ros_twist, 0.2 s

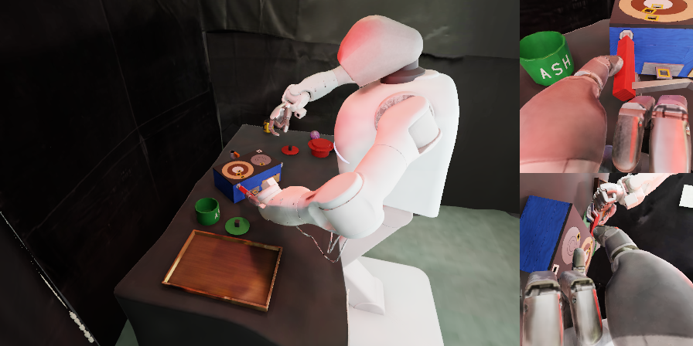R 419 -178 178, -39 81 -43, -80 -7 59, 26, tips -44 -77 197, -42 -110 197, -24 -78 95, -3 -79 90, 15 -86 80. L 453 165 79, 83 -56 -1, -40 -57 -71, 14, tips -43 83 193, -44 107 193, -26 77 97, -6 78 92, 12 85 81. Camera 159 968 784, 24 -78 -58, -95 -30 0

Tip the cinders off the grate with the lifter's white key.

right_twist: {linear: {x: 0.000, y: 0.000, z: 0.000}, angular: {x: 0.00, y: 0.00, z: 0.00}}
right_gripper: {position: 0.028}
right_thumb: {thumb_x: 0.000, thumb_y: 0.000, thumb_z: 0.000}
right_index: {index_x: 0.000, index_y: 0.000, index_z: 0.000}
right_middle: {middle_x: 0.000, middle_y: 0.000, middle_z: 0.000}
right_ring: {ring_x: 0.000, ring_y: 0.000, ring_z: 0.000}
right_little: {little_x: 0.000, little_y: 0.000, little_z: 0.000}
left_twist: {linear: {x: 0.016, y: -0.007, z: 0.003}, angular: {x: 0.00, y: 0.00, z: 0.00}}
left_gripper: {position: 0.000}
left_thumb: {thumb_x: 0.000, thumb_y: 0.000, thumb_z: 0.000}
left_index: {index_x: 0.000, index_y: 0.000, index_z: 0.000}
left_middle: {middle_x: 0.000, middle_y: 0.000, middle_z: 0.000}
left_ring: {ring_x: 0.000, ring_y: 0.000, ring_z: 0.000}
left_little: {little_x: 0.000, little_y: 0.000, little_z: 0.000}
